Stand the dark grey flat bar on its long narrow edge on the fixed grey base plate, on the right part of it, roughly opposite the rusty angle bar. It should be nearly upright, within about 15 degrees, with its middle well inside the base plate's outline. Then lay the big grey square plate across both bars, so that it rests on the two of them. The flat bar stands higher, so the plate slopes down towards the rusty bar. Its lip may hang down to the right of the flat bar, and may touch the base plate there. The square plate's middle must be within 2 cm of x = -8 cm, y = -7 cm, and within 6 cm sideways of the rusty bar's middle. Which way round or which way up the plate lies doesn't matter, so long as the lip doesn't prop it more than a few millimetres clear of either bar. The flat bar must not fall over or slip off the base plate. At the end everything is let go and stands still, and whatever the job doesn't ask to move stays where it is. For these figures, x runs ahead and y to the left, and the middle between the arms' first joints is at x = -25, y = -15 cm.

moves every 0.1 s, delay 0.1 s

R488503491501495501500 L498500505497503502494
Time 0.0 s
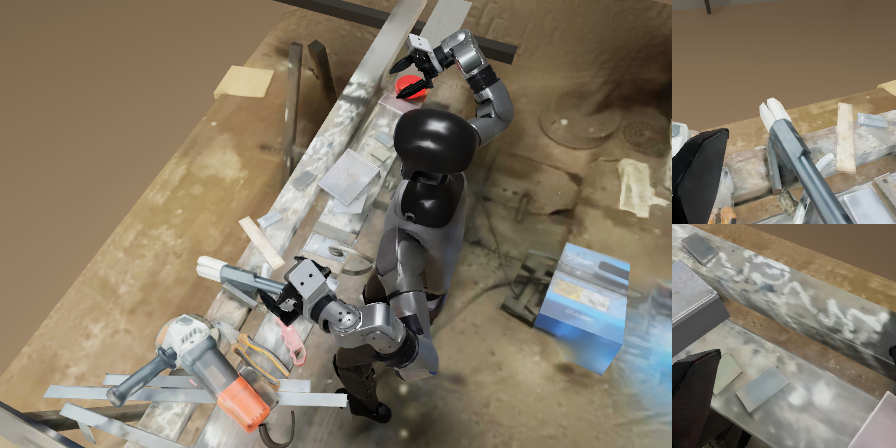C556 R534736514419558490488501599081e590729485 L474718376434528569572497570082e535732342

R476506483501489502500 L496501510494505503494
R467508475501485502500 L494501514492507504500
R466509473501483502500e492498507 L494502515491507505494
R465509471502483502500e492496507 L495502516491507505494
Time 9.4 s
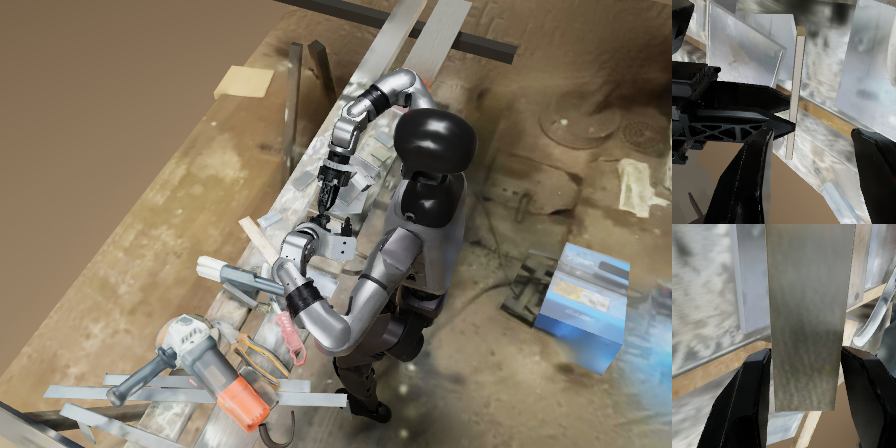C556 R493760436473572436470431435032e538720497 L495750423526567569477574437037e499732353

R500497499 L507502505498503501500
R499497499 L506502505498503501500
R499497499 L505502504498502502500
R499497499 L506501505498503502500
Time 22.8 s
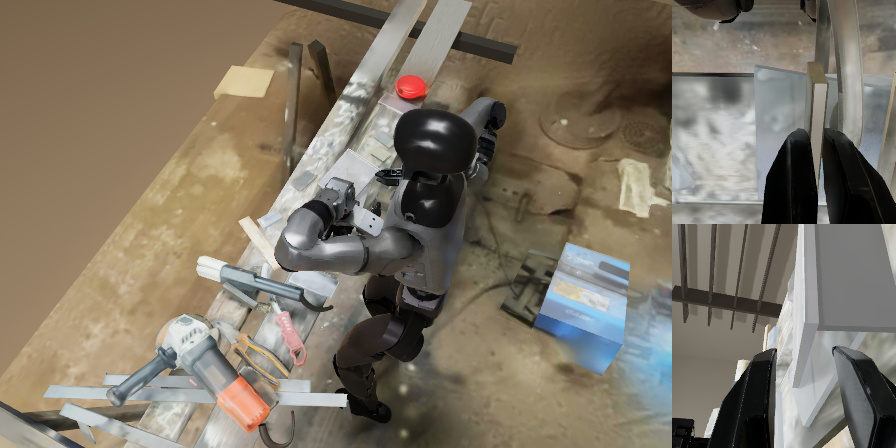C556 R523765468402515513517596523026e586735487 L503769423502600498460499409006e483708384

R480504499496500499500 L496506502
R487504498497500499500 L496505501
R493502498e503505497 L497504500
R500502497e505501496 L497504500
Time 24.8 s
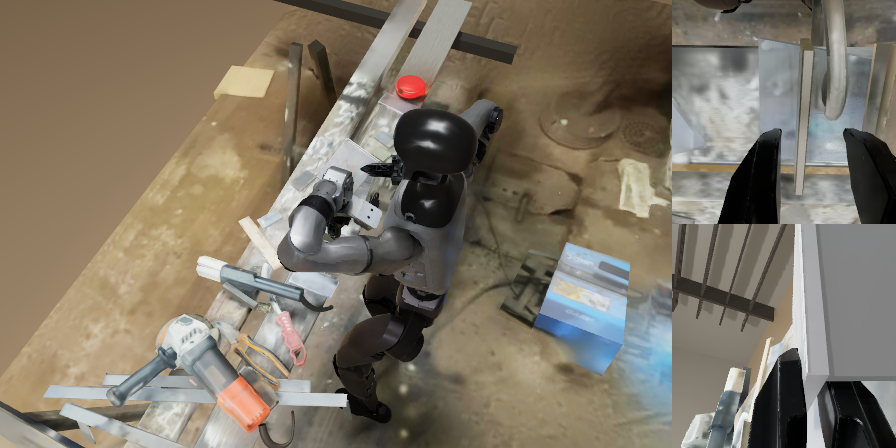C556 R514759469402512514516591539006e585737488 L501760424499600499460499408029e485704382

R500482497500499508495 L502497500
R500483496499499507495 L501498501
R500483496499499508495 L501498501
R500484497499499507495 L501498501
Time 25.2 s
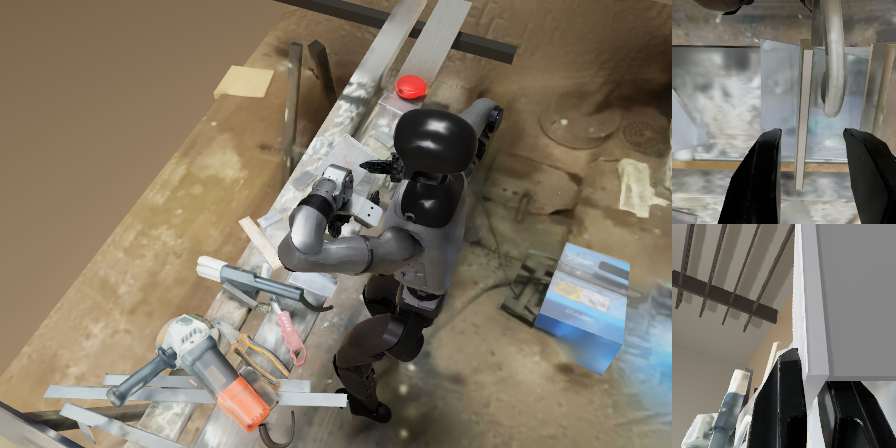C556 R514757470402510514515590541006e585736488 L501759424500600499460499408029e486704381

R499484497499499508495 L501498501
R499484497499499508495 L501498501
R500484497499499507495 L501498501
R500484497499499507495 L501498501
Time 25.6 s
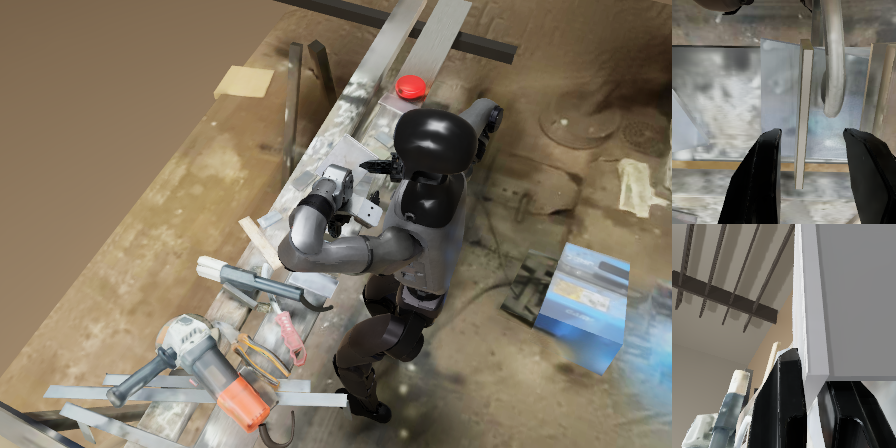C556 R514757470402510514515590541006e585736488 L501759424500600499460499408029e486704381

R500484497499499507495 L501498501
R500484497498499508495
R500484497499499508495
R500485497499500507495
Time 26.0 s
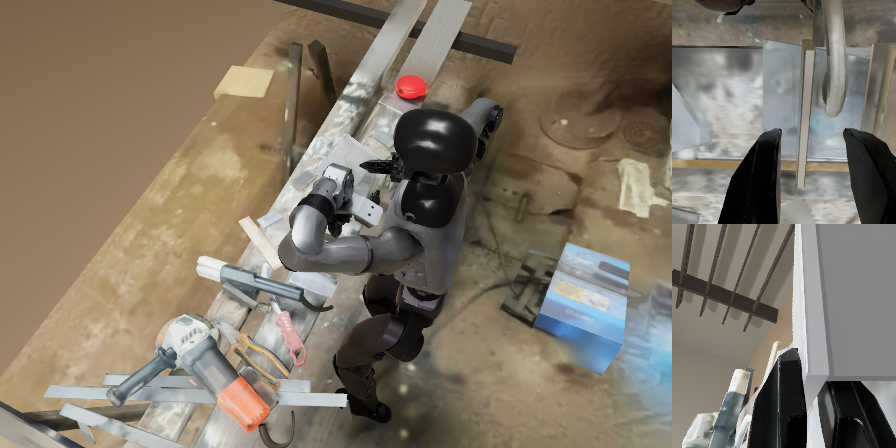C556 R514757470401510514515590541006e585736488 L502758424500600499460499408029e486704381

R500485497499500507495
R500484497499500507495
R500483496499499508495
R500484497499499508495
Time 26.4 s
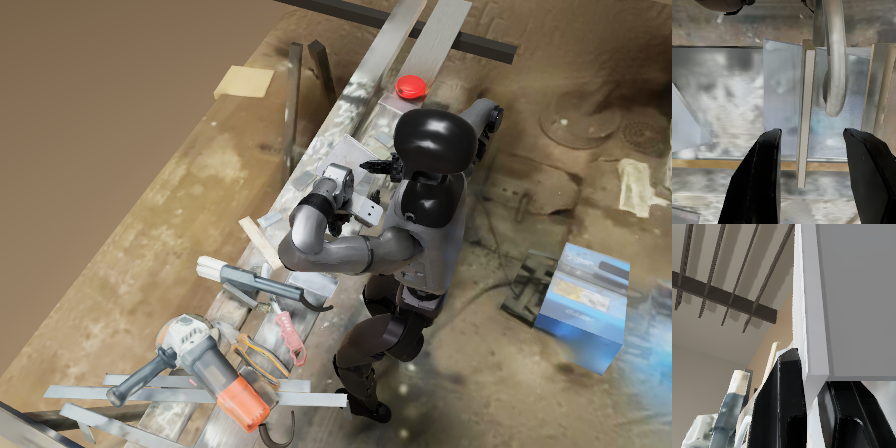C556 R514757470402510514515590541006e585736488 L502758424500600499460499408029e486704381

R499484497499499508495
R500484497499499507495
R500485497499499507495
R500485497499499507495
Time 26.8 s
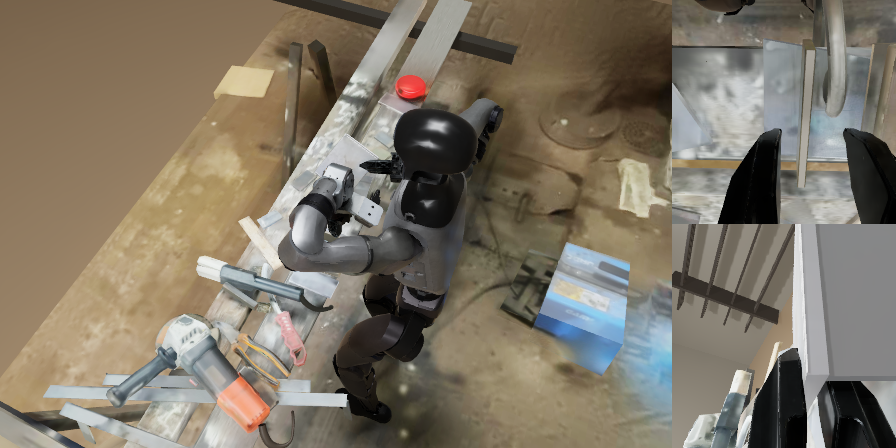C556 R514757470401510514514590541006e585736488 L502758424500600499460499408029e486704381

R500485497499499507495
R500485497499499507495
R501481497506495507495 L494496493506497498500
R502477497513491508495 L488492486512495495500
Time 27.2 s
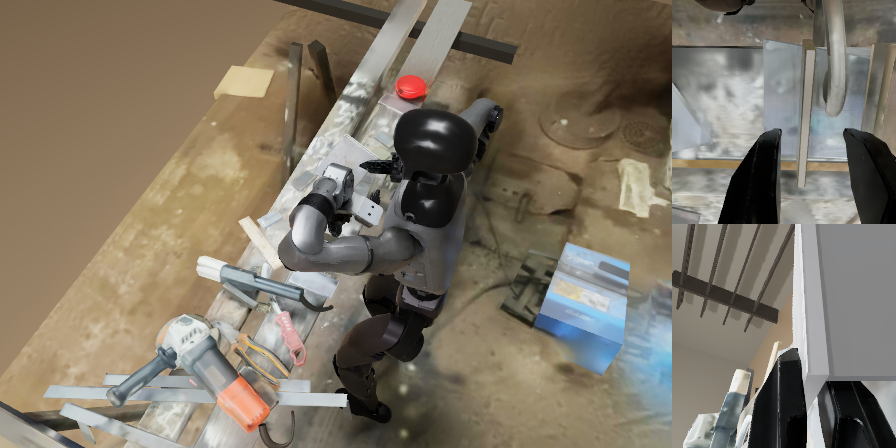C556 R514757469401510513514590542006e584735489 L501758424500600500461500408029e487704379

R502474498518488509495 L484490481516494493500
R502473498518488510495 L485491480515496493500
R502473498518487510495 L483490481516496494500
R502473498518487510495 L483489481516495494500
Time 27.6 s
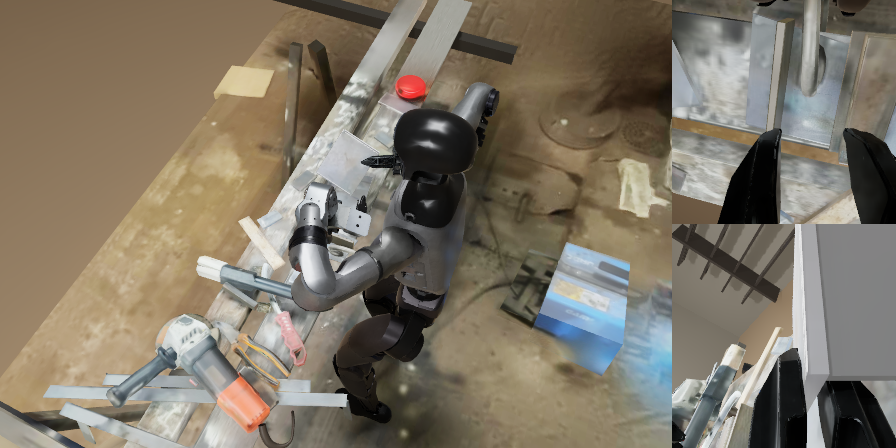C556 R514753470400507501506579561006e580725492 L496754418508598518472520406029e493709364

R502475498518487510495 L483489481516495494500
R502476498517487510495 L484489481516495493500
R502476496517486511495 L485490481517495491500
R502477496517486511495 L486489481517495491500
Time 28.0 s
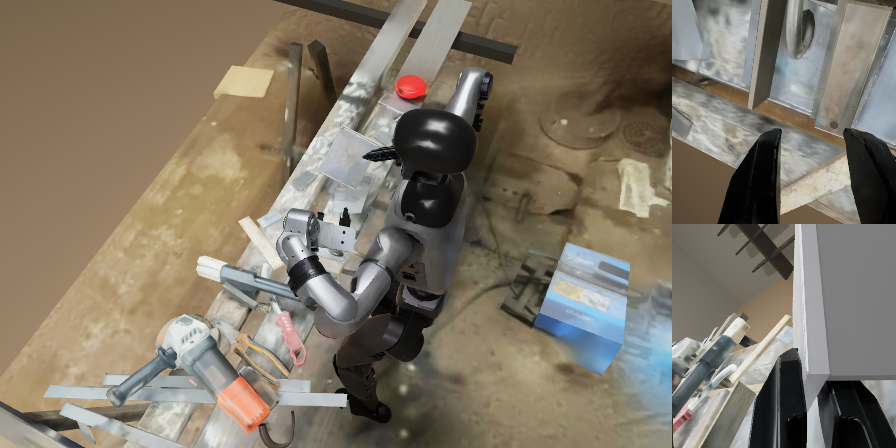C556 R515749470401504486492563577006e575715493 L489750411512592538481540410029e501713354

R501478496518486511495 L485489481517494491500
R501479496518485511495 L485488481517494492500
R501480496517485511495 L491493488512496494500
R500482496517486512495 L497496494506498497500
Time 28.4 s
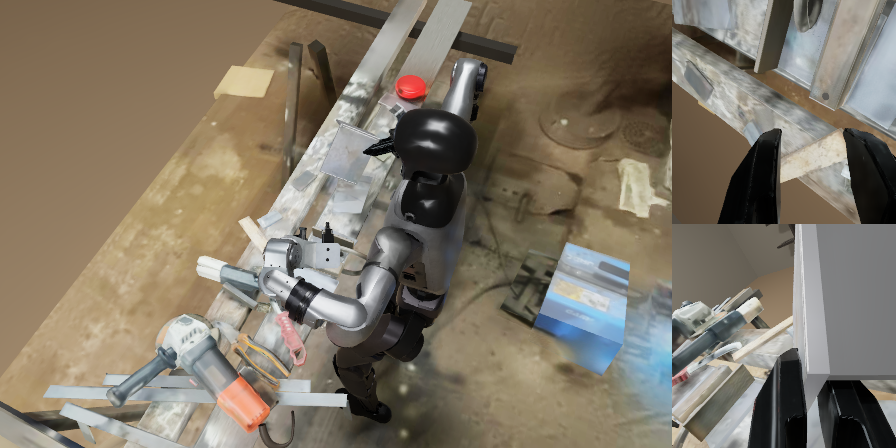C556 R515744469405502469473544586006e571708492 L483746405515581556492557419029e505715352

R499484495517486512495 L502500499
R499485494517486513495 L502501500
R498486492517485513495 L502501500
R498488492517486513495 L502501500
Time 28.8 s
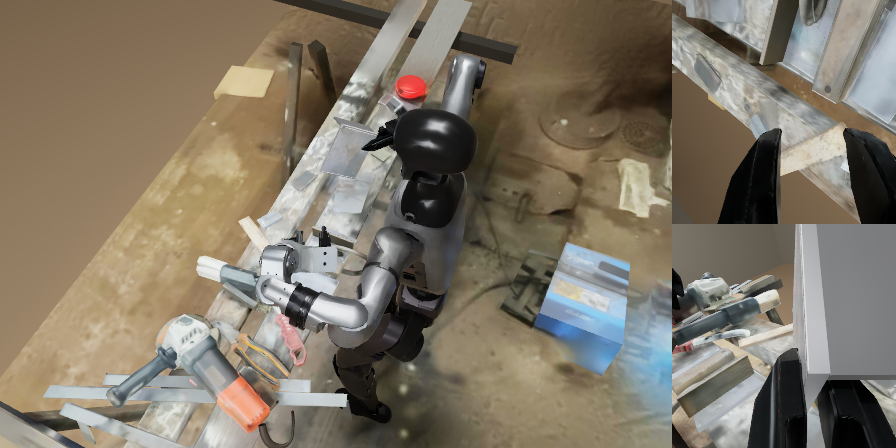C556 R513740469411500455456522587006e569705491 L482745404515579559494560420029e505715351

R497489490517485514495 L502501500
R496490490517486515495 L502501500
R493492491516488516495 L502501500
R492493490516488517495 L502501500
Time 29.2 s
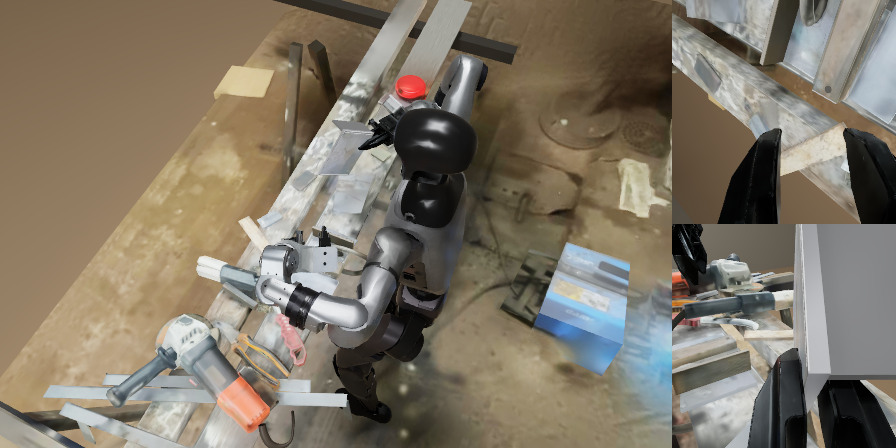C556 R511738466419499441441498581006e569706491 L482745404516579559494560420029e505715351

R491494489515489518495 L502501500
R490495488515490519495
R488497487514492520495
R488498486514493521495
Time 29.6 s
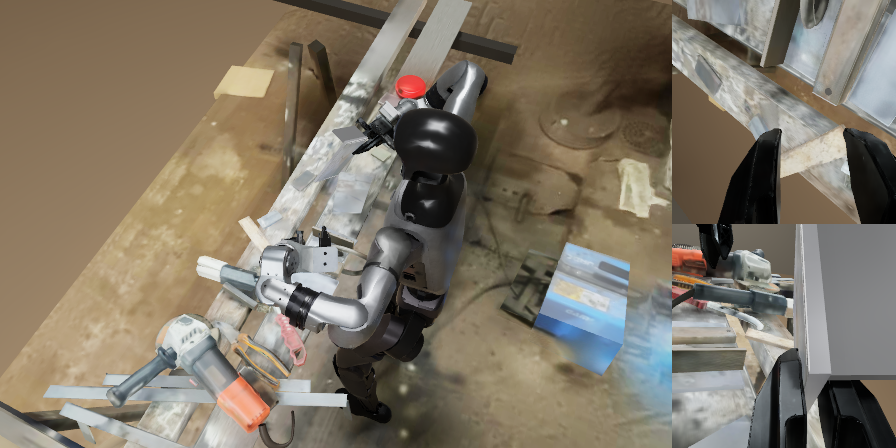C556 R508738462428497430434472569006e571714494 L483745404516579559494560420029e505715351

R487498486513495521495
R487499486513495522495
R487499484513496522495
R487499484513497523495
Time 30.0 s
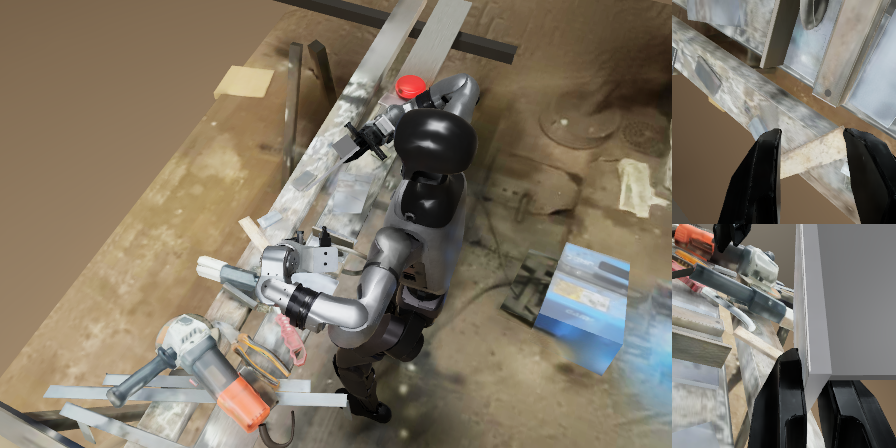C556 R503741457435495425438447557006e570725496 L483745404516579559494560420029e505715351

R488500483513498523495
R489500482512499523495
R491500481512500523495
R493499480513499522495
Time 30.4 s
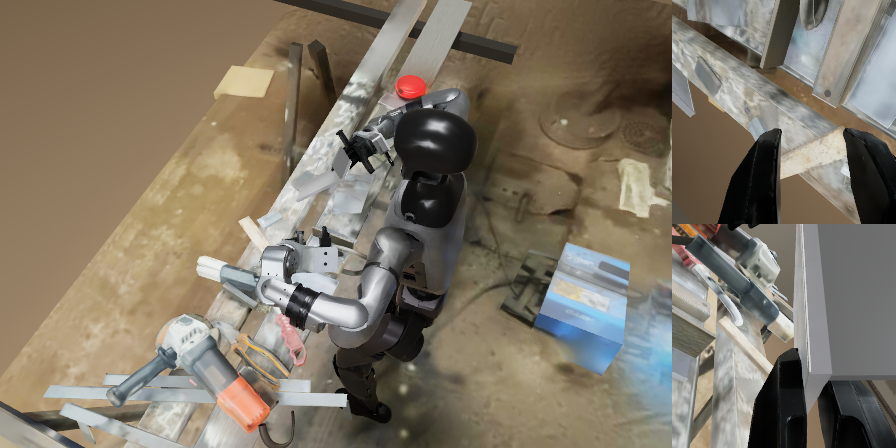C556 R498744452438495422451425544006e567735497 L483745404517579559494560420029e505715351

R496498478514499522495
R499496476513498522495
R503496475514498521495
R506496475515497520495
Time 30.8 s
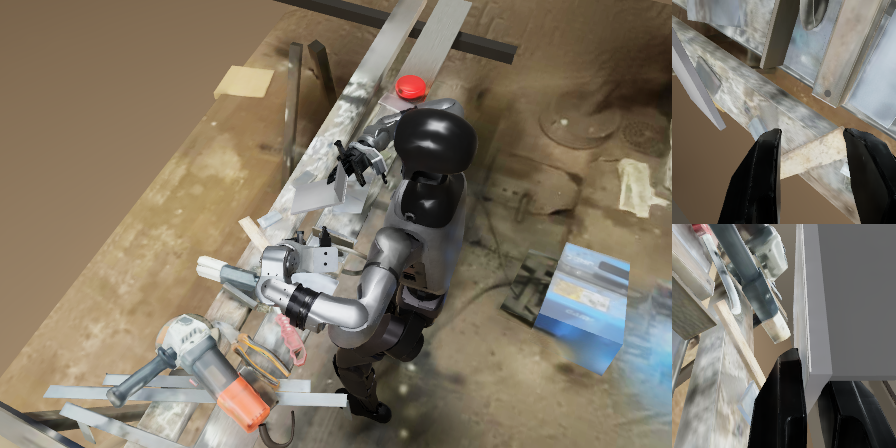C556 R496748445439498421468409526006e565741496 L483745404517579559494560420029e505715351

R510495476514497517495
R512494477512496515495e504508496
R511493480509497512495e504507497
R510492483507496510495
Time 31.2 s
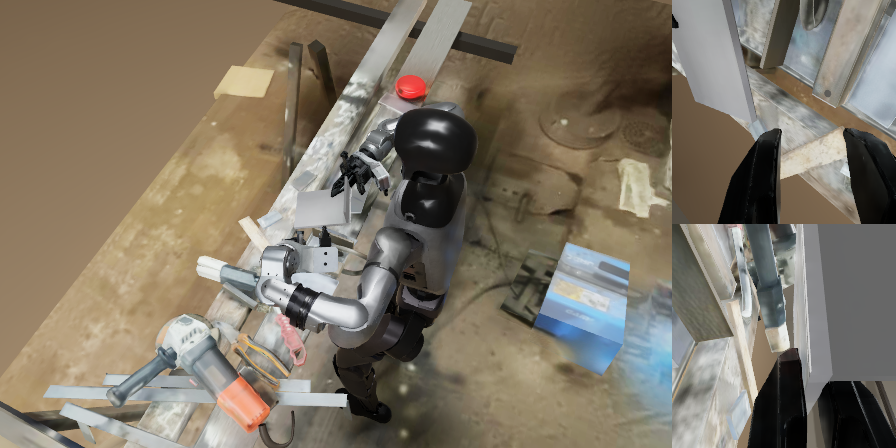C556 R498750439441506419482402505006e565743495 L483745404517579559494560420029e505715351

R509492487505497508495
R509492488502497507495
R508492489501497506495
R507491490501497505495
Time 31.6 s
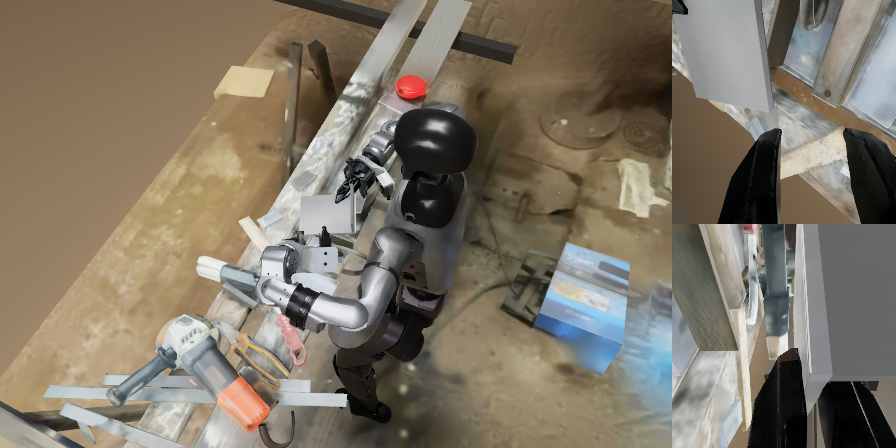C556 R501751435443511419489401495006e566744495 L483745404517579559494560420029e505715351

R507491490500497505495
R507491490500497505495
R506492491500498505495
R505491493498498504495
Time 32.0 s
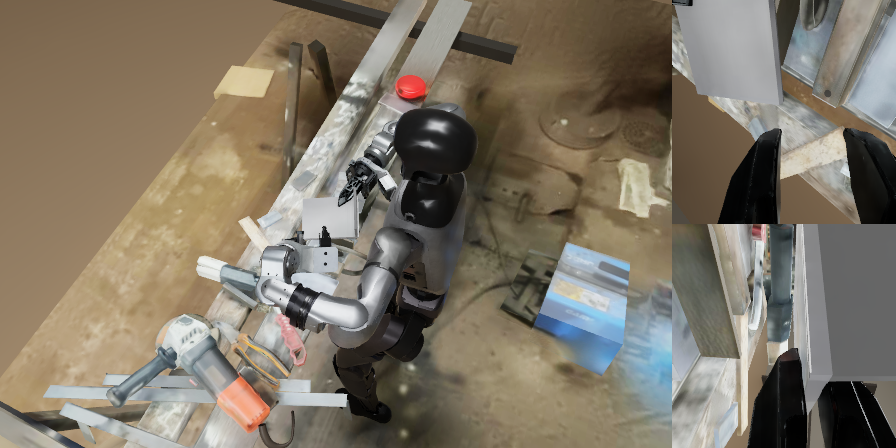C556 R502751434444514419491401489006e566743495 L483745404517579559494560420029e505715351

R504491494497498503495
R503491495496498503495
R503491495496499503495
R503491495495499503495
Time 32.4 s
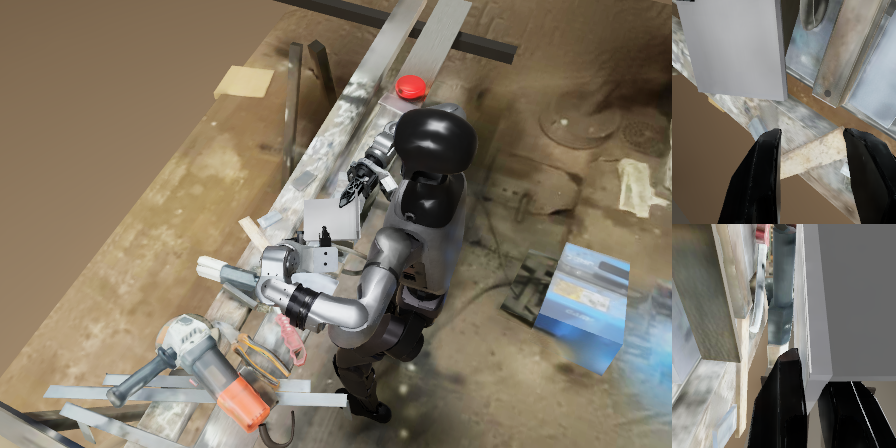C556 R502752433444515418492401487006e566743495 L483745404517579559494560420029e505715351

R503490495495498503495
R503490495495498503495
R503490495495498503495
R502490495495499502495
R502490496495499502495
R502490495495498503495
R503490495495498503495
R503490495495498503495
R502490496495499502495
R502490496495499502495
R500496490496499502495
R499501485498498501495
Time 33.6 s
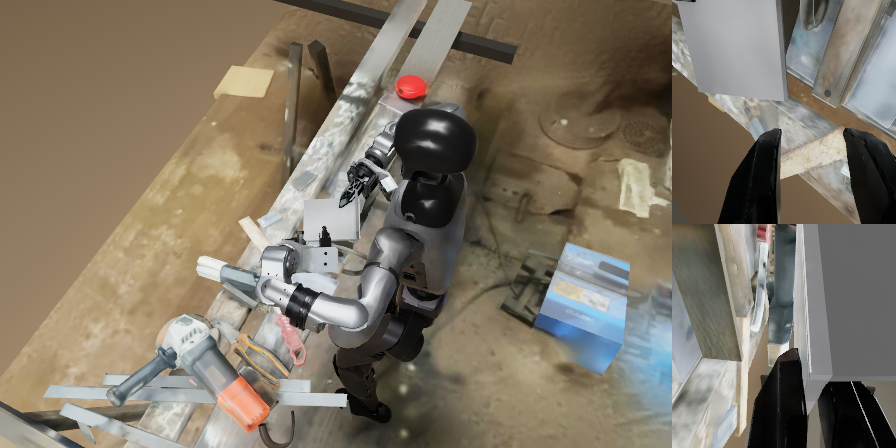C556 R502752433444515419492401487006e566744495 L483745404517579559494560420029e505715351

R497506481500498500495
R498507481501498500495
R500502484
R502502489499498501495
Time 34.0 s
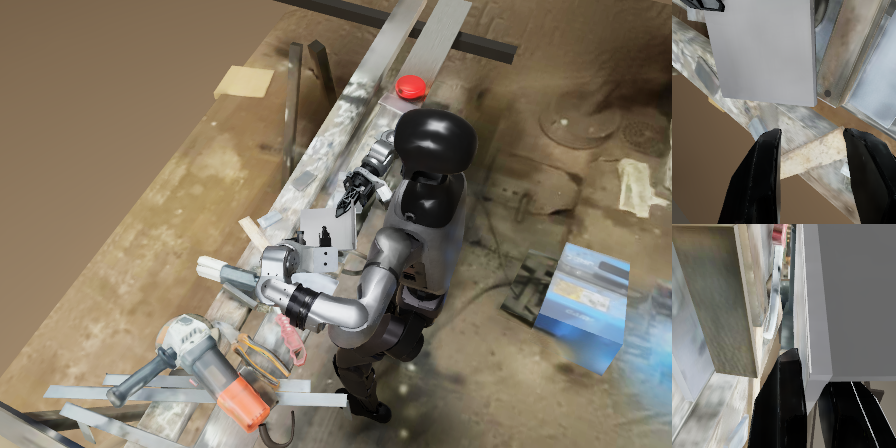C556 R500756429444520420490402483006e563748493 L483745404517579559494560420029e505715351

R503502492498497502495
R503500493498497502495
R503499494497498502495
R503496493497498502495
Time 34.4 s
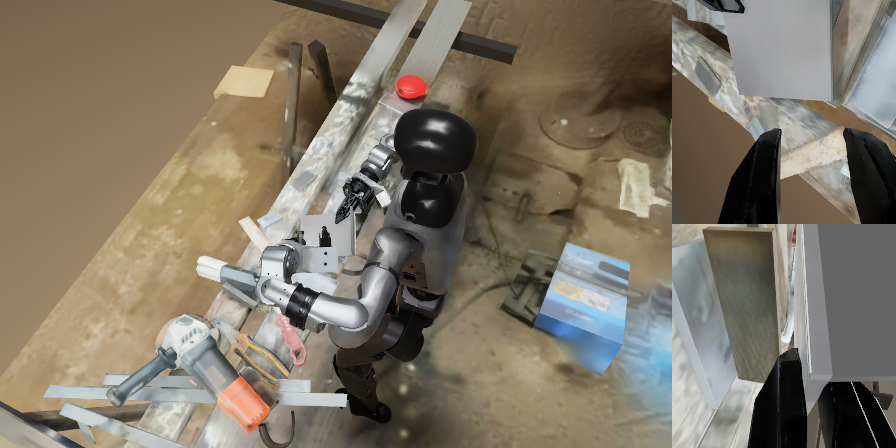C556 R500760428445524420488403479006e562750493 L483745404517579559494560420029e505715351

R503497493497498502495
R503495493496498502495e501508495
R503497494497498502495e501508495
R503499495
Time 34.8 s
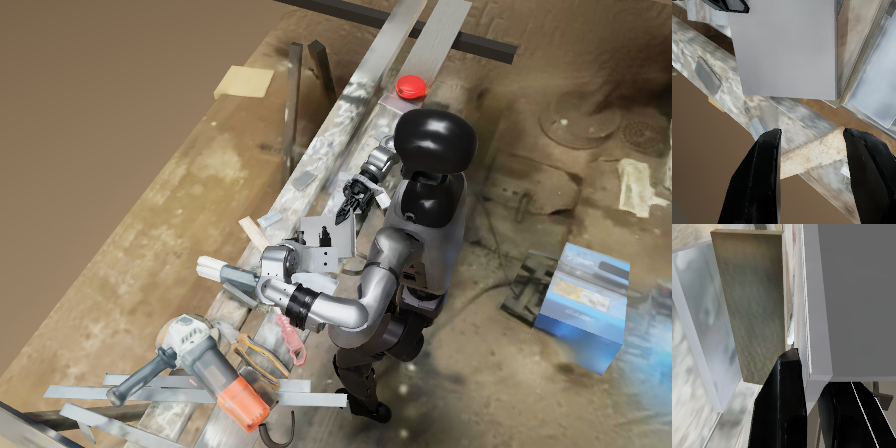C556 R500761428445524420489403479006e562751492 L483745404517579559494560420029e505715351

R503498495
R503499495
R503499495498499500495
R503499495
